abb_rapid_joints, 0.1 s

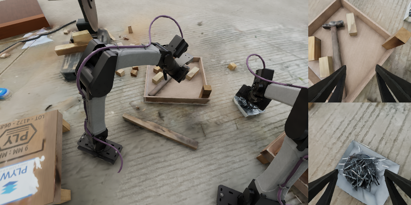R joints 5 120 79 -18 14 23, 500 -311 65, 52 -21 -83, -38 -93 0, 89. L joints -28 108 85 -31 1 0, 433 78 165, 51 -28 -81, -48 -88 0, 55. Camera -118 7 701, 53 20 -82, 36 -93 1
T_ROB_R: MoveAbsJ [4.8,119.7,78.8,-18.0,14.5,23.0], vmax, fine, tool0;
T_ROB_R: g_MoveTo 89.2;
T_ROB_L: MoveAbsJ [-27.7,107.8,84.6,-31.0,0.7,0.4], vmax, fine, tool0;
T_ROB_L: g_MoveTo 55.2;

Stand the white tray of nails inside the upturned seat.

T_ROB_R: MoveAbsJ [4.8,119.7,78.9,-18.0,14.5,23.0], vmax, fine, tool0;
T_ROB_R: g_MoveTo 89.1;
T_ROB_L: MoveAbsJ [-28.6,105.1,82.7,-35.5,0.3,0.1], vmax, fine, tool0;
T_ROB_L: g_MoveTo 55.9;
